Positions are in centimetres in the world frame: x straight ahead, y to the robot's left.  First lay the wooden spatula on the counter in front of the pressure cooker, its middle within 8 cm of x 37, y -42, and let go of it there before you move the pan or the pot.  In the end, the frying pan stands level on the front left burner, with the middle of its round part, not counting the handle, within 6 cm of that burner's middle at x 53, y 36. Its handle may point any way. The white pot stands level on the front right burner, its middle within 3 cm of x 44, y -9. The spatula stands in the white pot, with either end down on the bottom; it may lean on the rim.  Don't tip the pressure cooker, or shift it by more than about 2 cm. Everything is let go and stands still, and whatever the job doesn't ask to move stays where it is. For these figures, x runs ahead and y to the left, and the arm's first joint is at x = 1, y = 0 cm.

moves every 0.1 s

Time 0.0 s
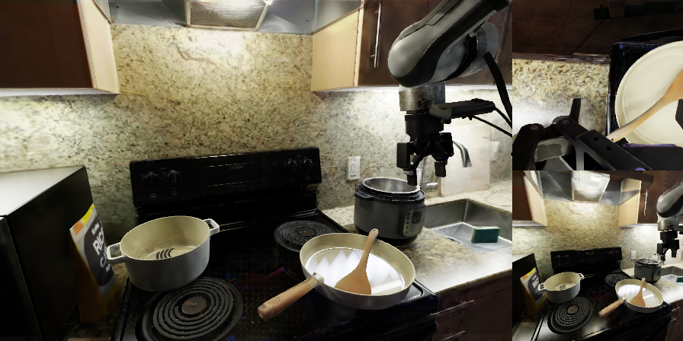C515 R600550393515598491406511467087e602447285

R494508503502507501500
R488517507504513503500
R482526511507519504492
R478531512508523505492
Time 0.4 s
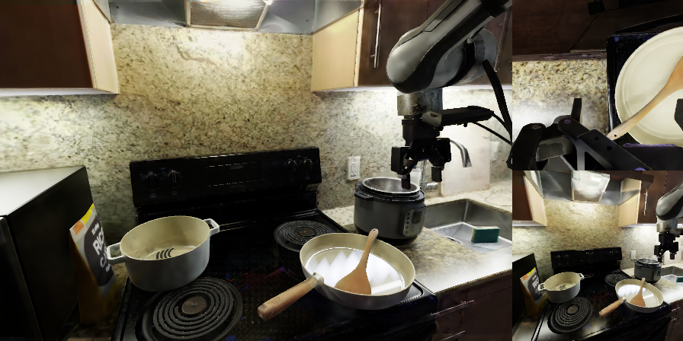C515 R597554395512599494403510478082e601447286

R477533513508524504490
R476532513508525504500
R476532513508525503493
R477532513509526503500
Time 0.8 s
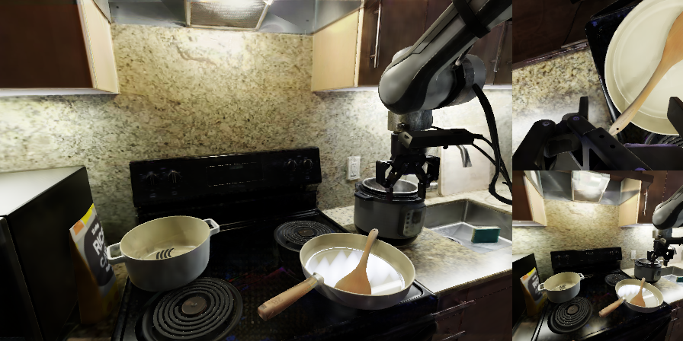C515 R591564398507600500400507503073e599446291

R478532513509526502492
R479532513509526502500
R479532513509526501492
R479532513509525501500
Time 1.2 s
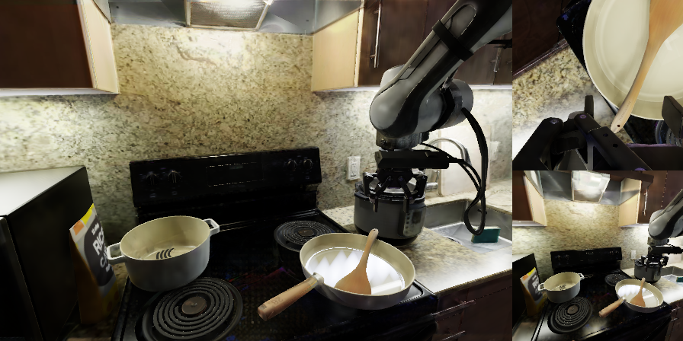C515 R584573402507599508404505528064e596445297

R485523510507518501500
R488521510506516500500
R491519510506516499500
R492518510506515498500
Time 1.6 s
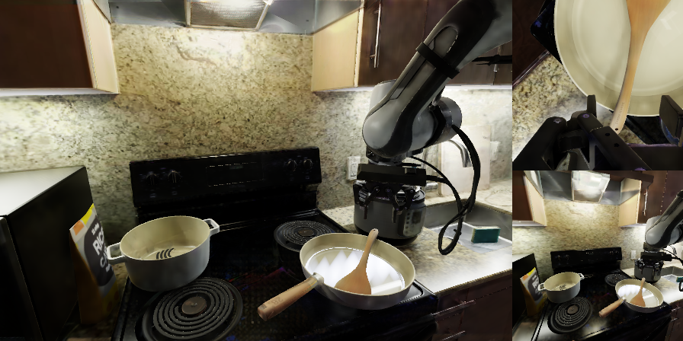C515 R579579404508599512410502544062e593445303

R494515507505511498500
R495513506504509498492
R496511506504509498492
R497509506503508498494
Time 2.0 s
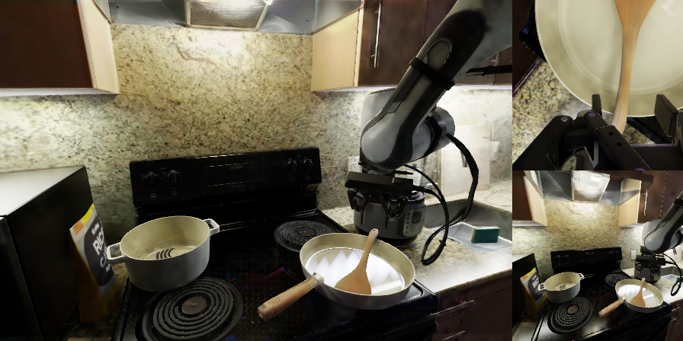C515 R577583406511598515415501552054e591446307

R496509506503507499500
R496508507503507499500
R496508508503507499500
R496508508503506499500
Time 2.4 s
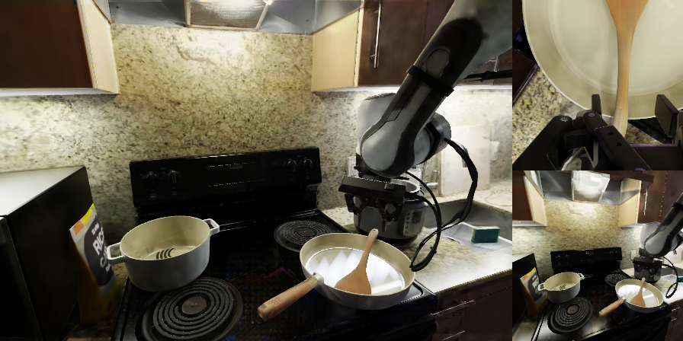C515 R576585406512598516419501558055e590446310

R497505507503504499500
R499503507502503499500
R500501507
R501500507
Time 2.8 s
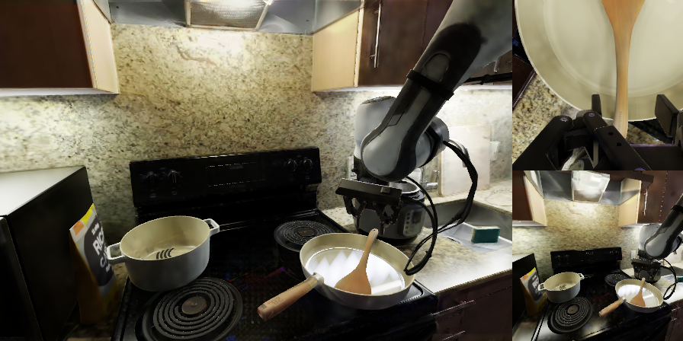C515 R575587406513598517420500560055e590446311

R500499507
R500499507
R500499506
R500499506
R500499506
R500499506
R500499506
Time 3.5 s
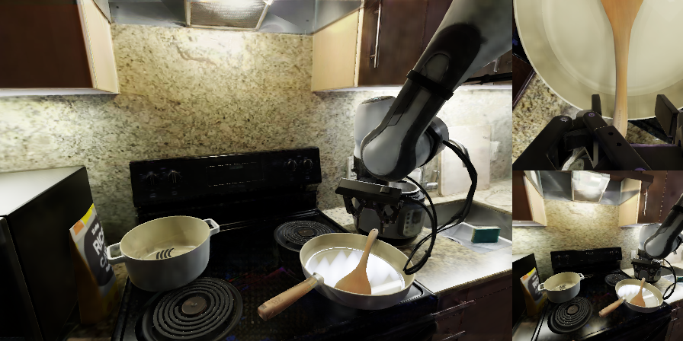C515 R575586407513598517420500560055e590446311

R500500505
R500501504
R500501502
hold
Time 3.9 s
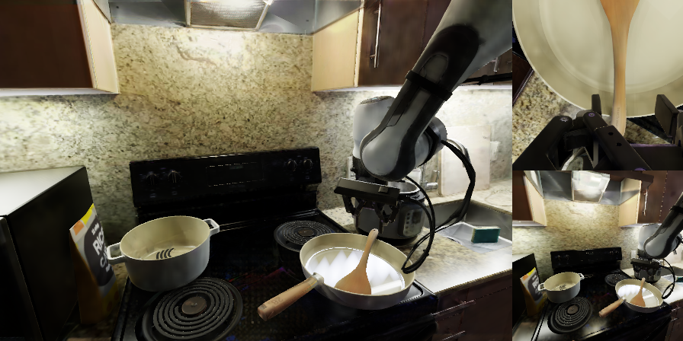C515 R575586408513598518421500561055e590446312

hold
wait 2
R500511501
R500522502
R501535503500499500494
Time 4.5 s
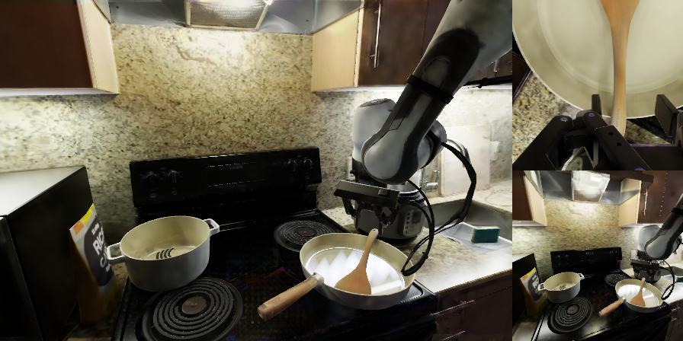C515 R575589408514597519420500560054e589447315

R501541503499499501494
R501541504499499501495
R500535505
R501528507
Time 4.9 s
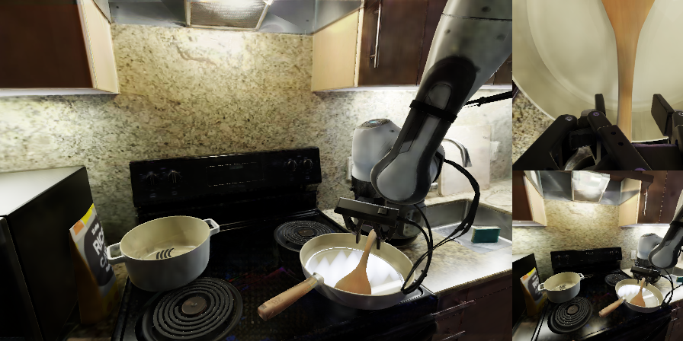C515 R575600408514597518419500559049e590450326

R502522507
R503517507
R503513506
R502509505
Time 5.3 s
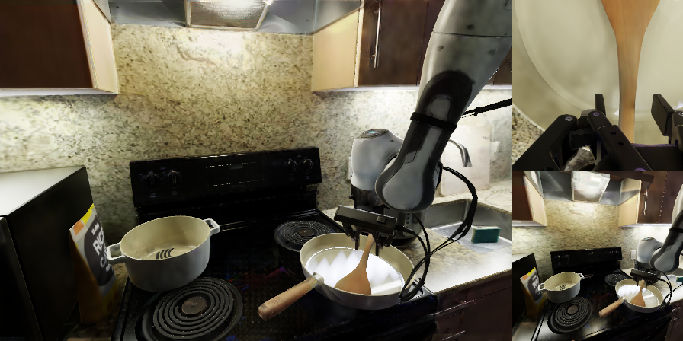C515 R576605409513598518420500559049e590452333

R502508504500500500492
R501508504500500500492
R502509503500500500494
R501508503
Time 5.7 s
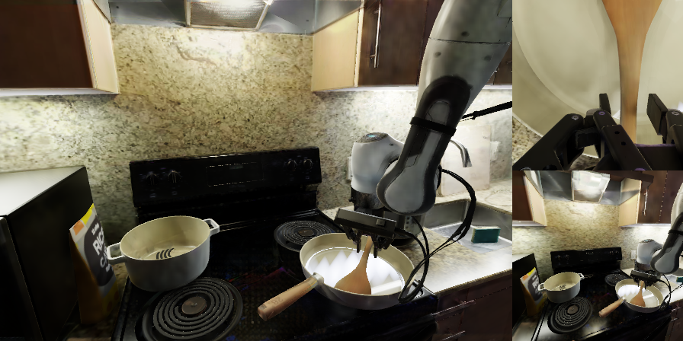C515 R576607410513598517420500560040e590453335

R501506502
R500503502
R500501502
hold
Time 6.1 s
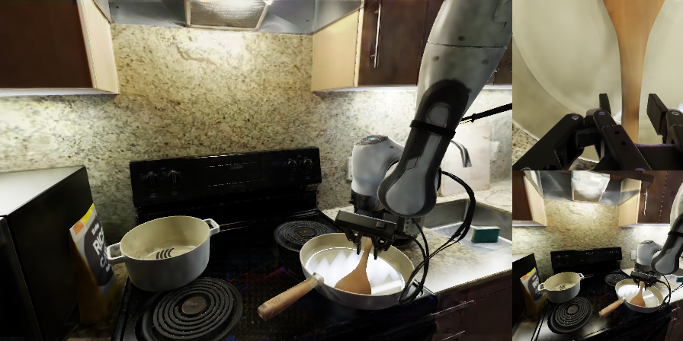C515 R577609410513598517420501560040e590454337

hold
hold
hold
hold
hold
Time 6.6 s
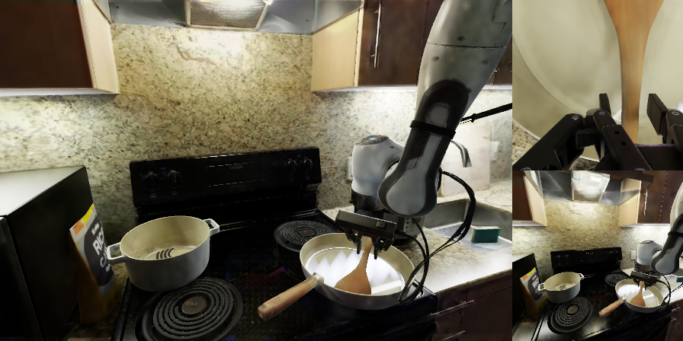C515 R577609411513598517420500560040e590454337

hold
hold
hold
hold
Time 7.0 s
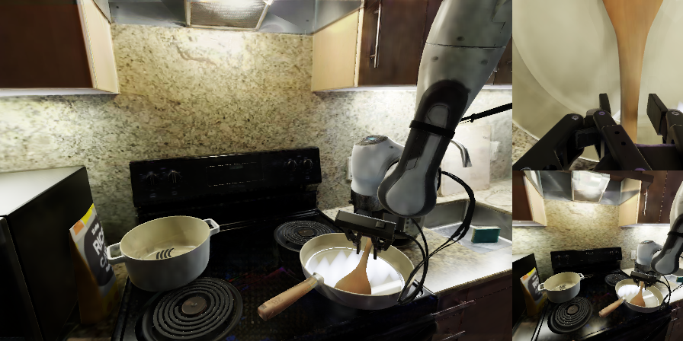C515 R577609411513598517420500560040e590454337

hold
R500500500500500500460
R500500500500500500460
R500500500500500500462
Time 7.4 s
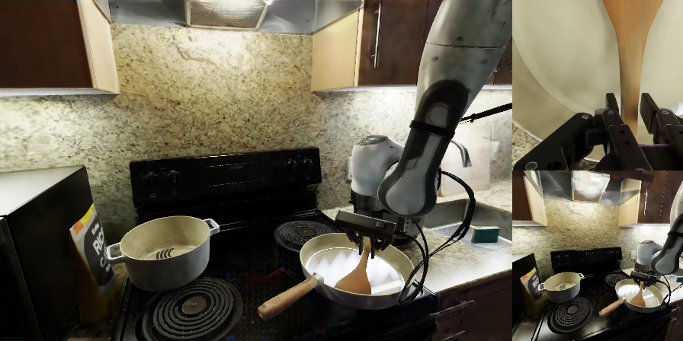C515 R577609411513598517420500560022e590454337

R500500500500500500472
R500500500500500500483
R500500500500500500484
R500500500500500500484
R500500500500500500484
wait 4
R500488501498501502490
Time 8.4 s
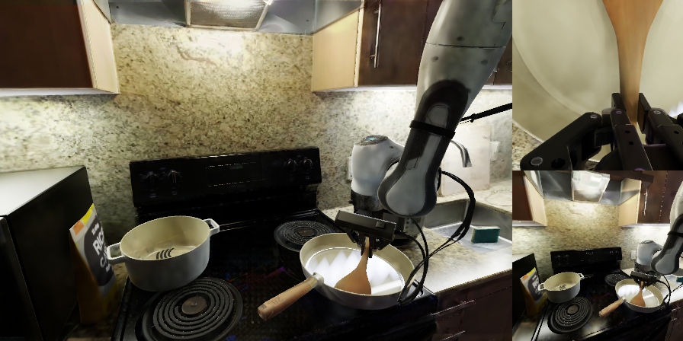C515 R577609411513598517420500560016e590454337

R501476501496502503490
R507459503493503505490
R511458500493502504490
R517445498491502505490
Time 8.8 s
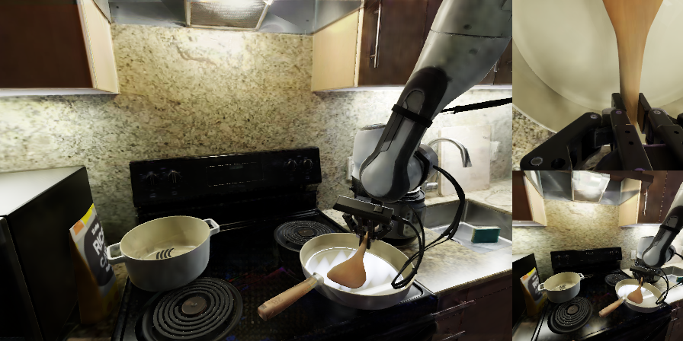C515 R577601414508599512423498564016e590452332

R528453496491504504490
R538462495492506504490
R545472496493507504490
R548483495494508504490
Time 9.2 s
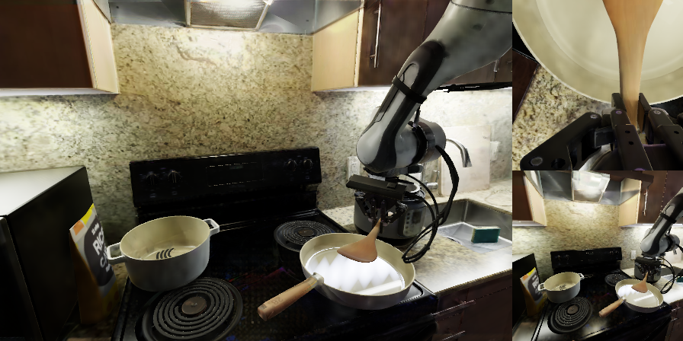C515 R587591415505600507429499570016e591449324

R549490496494509503490
R549494497495509503490
R533495496495506503490
R532497498495505504490
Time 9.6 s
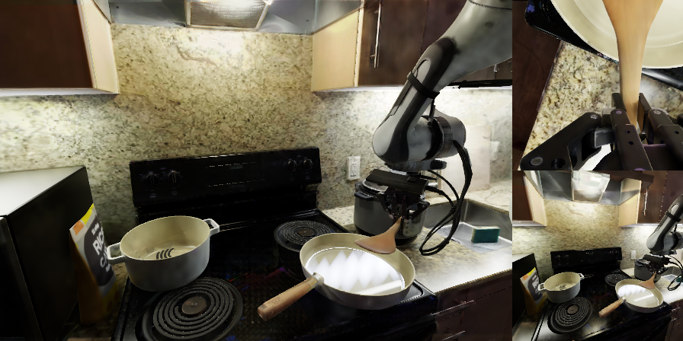C515 R602590416505600505436499577016e594449324

R533498500495505504490
R540500503496506504490
R531500502496504504490
R533502504496504504490
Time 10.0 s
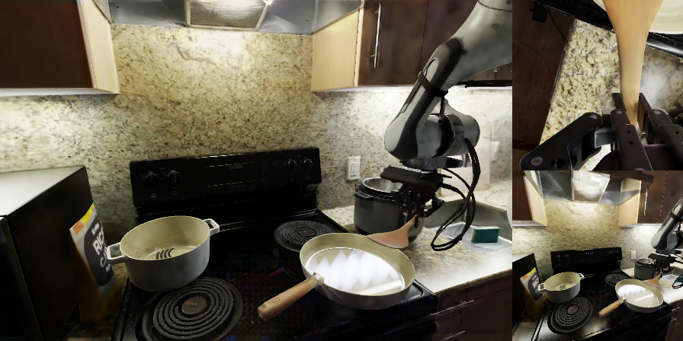C515 R613589417504600504441499581016e596449325

R533502505496504505490
R539502508496504505490
R530502505496502504490
R531503508496501504490
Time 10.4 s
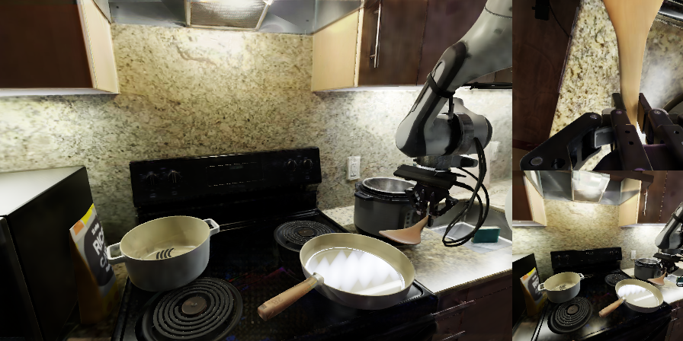C515 R624590420504600503446500584016e599451329

R531504510496501504490
R536504513497501504490
R528503510497501504490
R530504511497500505490
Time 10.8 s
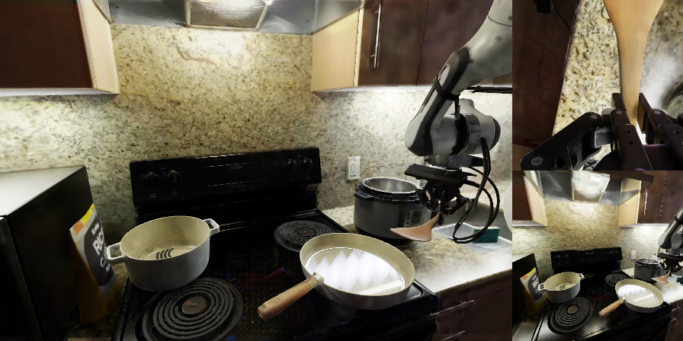C515 R635591423504600502448500585016e602453334

R531504513497499505490
R536504516497499505490
R528503512497499504490
R529508513498499504490
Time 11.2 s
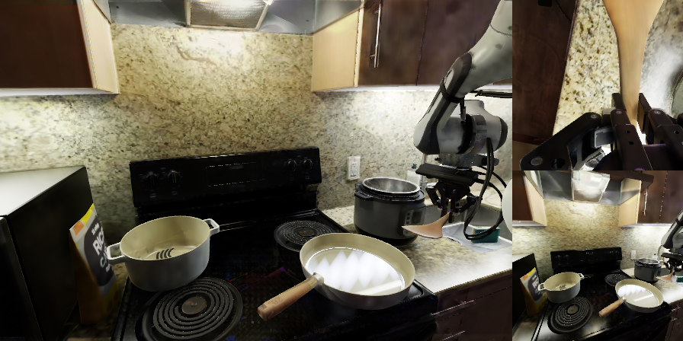C515 R645592427504600502449501586016e606456339

R529513513498499505490
R533516515498499505490
R530527513498499505490
R524537512498499505490
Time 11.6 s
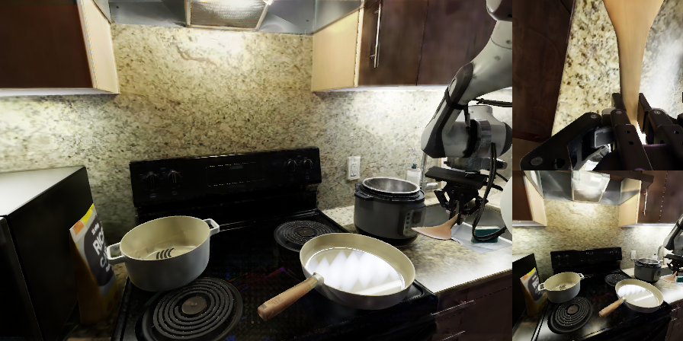C515 R655596431504600501450501586016e610461345

R516545510498499505490
R508550509499499504490
R504552508500499504490
R501552507501498504490
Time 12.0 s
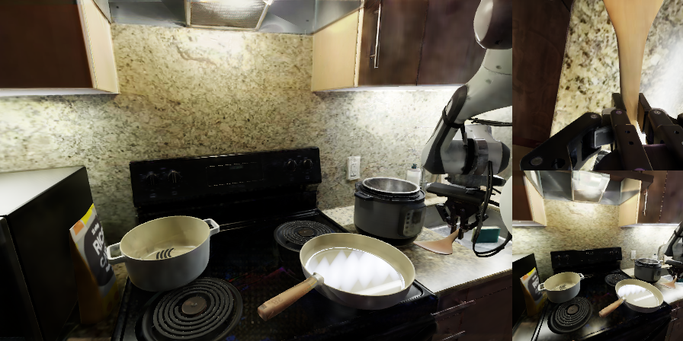C515 R658610432503600499450503587016e614468353

R500537506501498504490
R499533506501498503490
R498528507502499503490
R497526506502499503490
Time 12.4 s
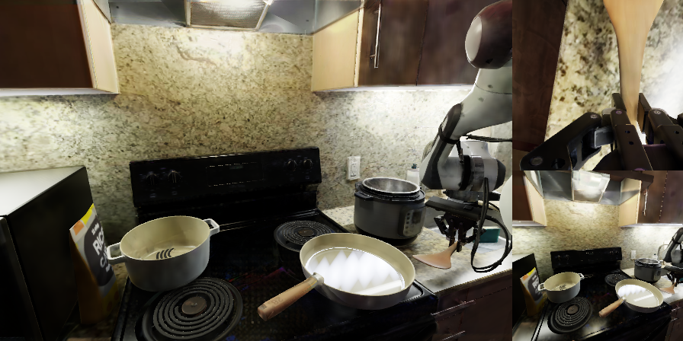C515 R659621432503600498450503586016e616475359

R497525505502499504490
R497519505502499504490
R497516505502499504490
R497513505502499504490
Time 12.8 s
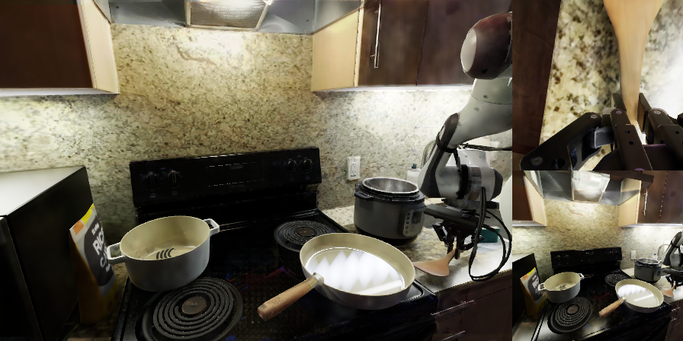C515 R659627432503600498450503586016e617478362

R497511505502499504490
R498509504501499503490
R498509504501499503490
R498509504502499503490
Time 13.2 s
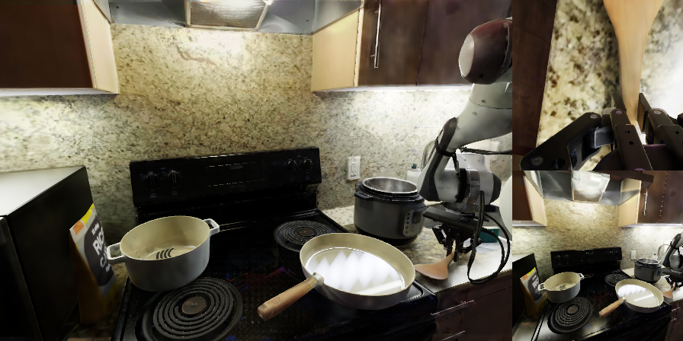C515 R659630432503600498450503586016e618480363

R498510504502499503490
R497509503502499503490
R497506503501499504490
R497503503501499504490
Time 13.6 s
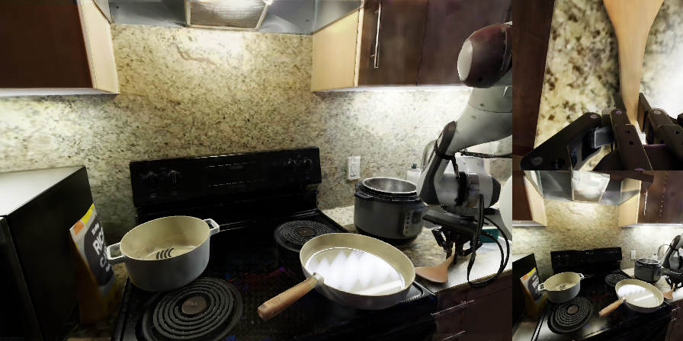C515 R659632432503600499450503586016e618482364

R497501504501499504490
R496501503501499504490
R496501502501499504490
R496501502501499504490
R496501502501499504490
R496501502501499504490
R496501502501499504490
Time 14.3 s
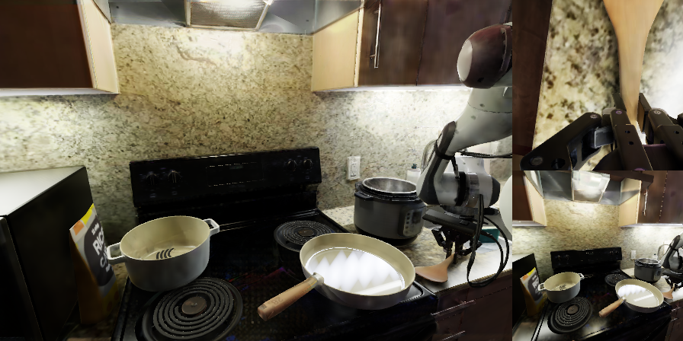C515 R659632433503600499450503586016e618482364

R496501502501499504490
R497501501501499503490
hold
hold
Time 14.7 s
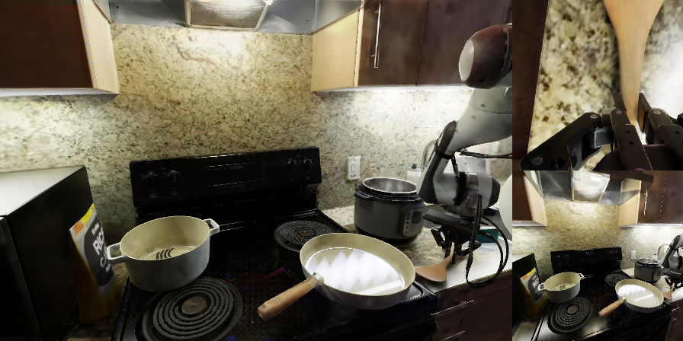C515 R658632433501600500449500586016e619482364

hold
hold
hold
hold
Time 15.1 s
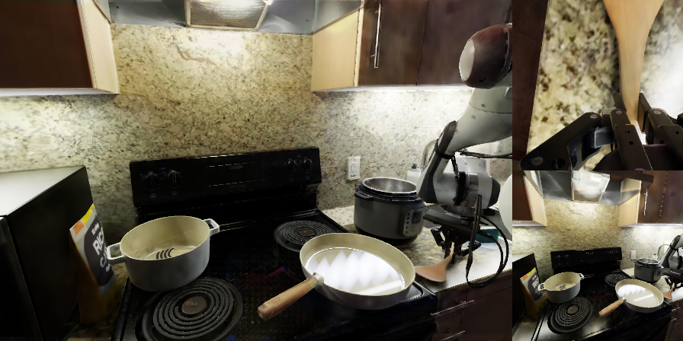C515 R658632433500600500449500586016e619482364

hold
R500500499500500501534
R500500499500500501534
R500500499499500500533
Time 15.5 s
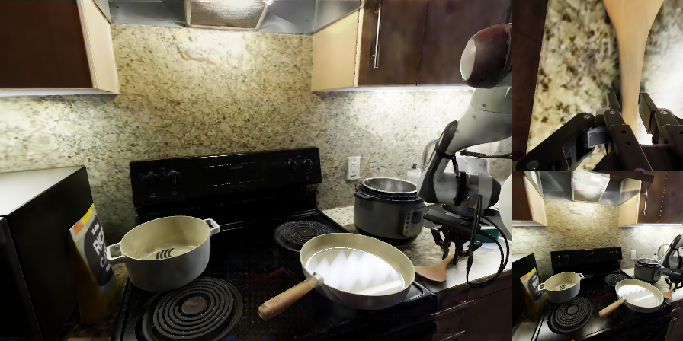C515 R658632433500600500449500586030e620482364

R500499499499500500525
R499499499499500500515
R499500499499500500505
hold
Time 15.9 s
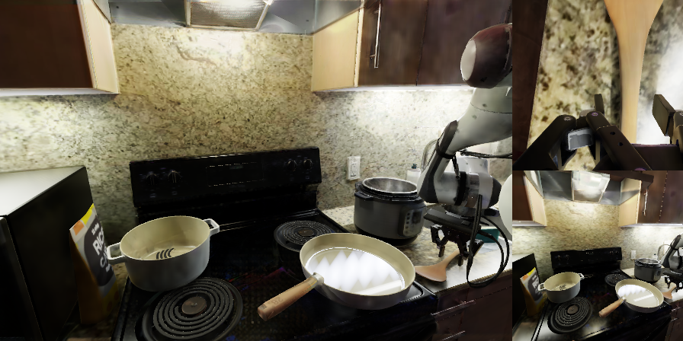C515 R658632433500600500449500586050e620482364

hold
hold
hold
hold
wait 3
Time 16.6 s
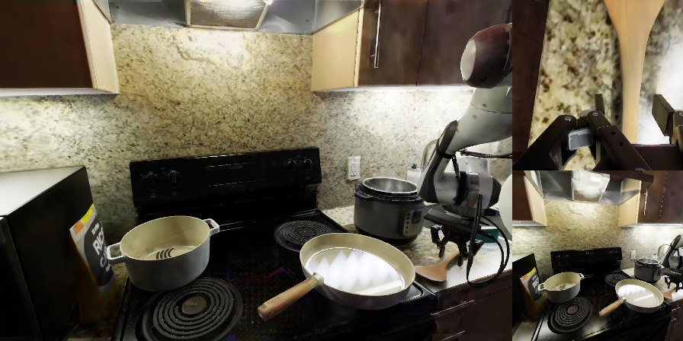C515 R658632433500600500449500586050e620482364

hold
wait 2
R500486500500497499500
R501473500500494499500
R501451499500489500500
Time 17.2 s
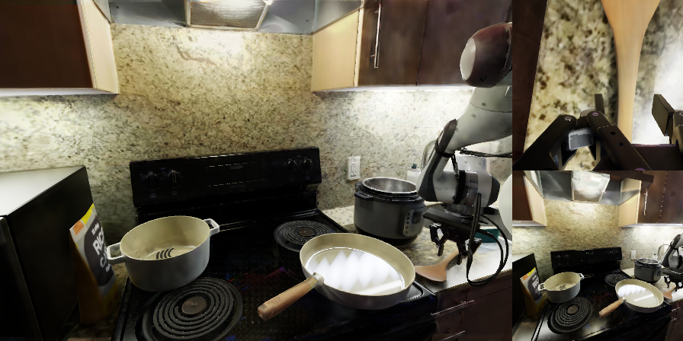C515 R658630434499600500447500585050e619481363

R501430497500485500500
R500416494500483499500
R499409490499481499500
R490412483499478499500
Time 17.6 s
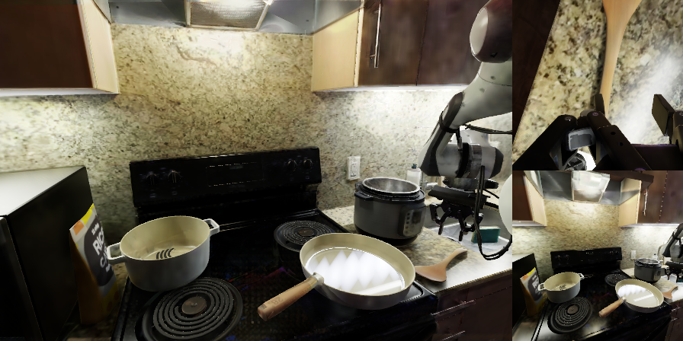C515 R658609438499600500434499575050e616471355

R482417478499476499500
R470431475499474499500
R460442473499473498500
R454458472499474498500
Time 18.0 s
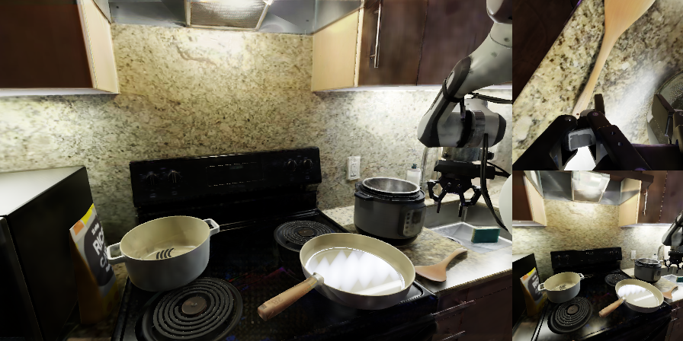C515 R650589436499600500418500557050e610460344

R452470472499475498500
R458480474500479498500
R459487474500480497500
R459490475500480497500
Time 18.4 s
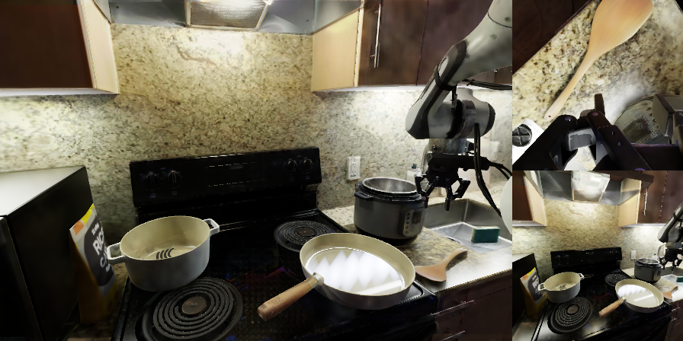C515 R636584432499600498408500538050e605455337

R459492476500480497500
R457493478501480497500
R456493478502480496500
R458494479502481496500
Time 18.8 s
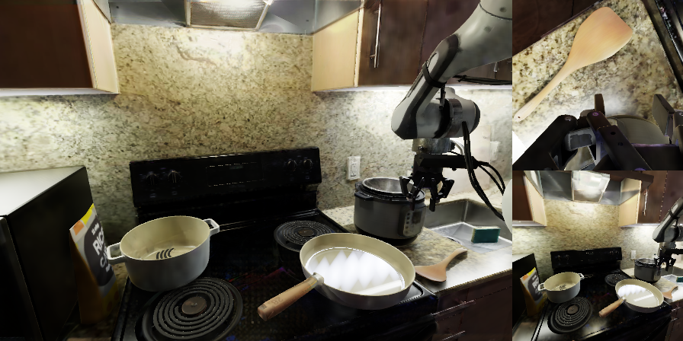C515 R622583428500600496402501520050e600452332

R457494480503480496500
R458494481504480497500
R459495482504480497500
R459495482504480497500
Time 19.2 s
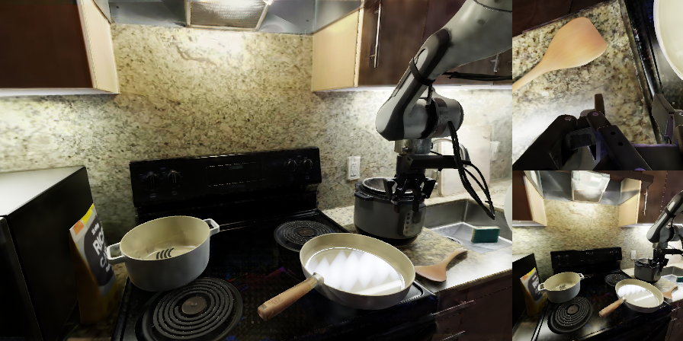C515 R608582424501600496400501501050e596450328

R459495483504480496500
R460495484504480496500
R459495484505480497500
R459496484505480497500
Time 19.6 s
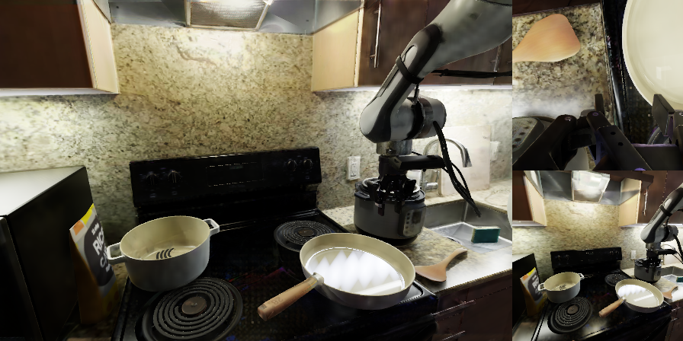C515 R594582421503600497402503483050e593449325

R461496484505480497500
R460496484505480497500
R460495484505480497500
R461495485505480498500
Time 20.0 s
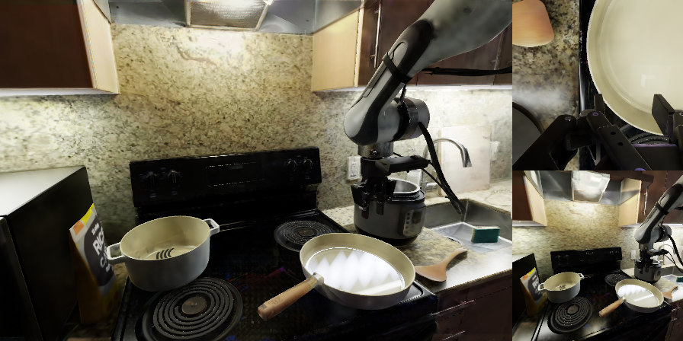C515 R580582417504600498406503465050e590448322

R461495486505480498500
R461496486505480498500
R461496487505481498500
R461497487505480498500
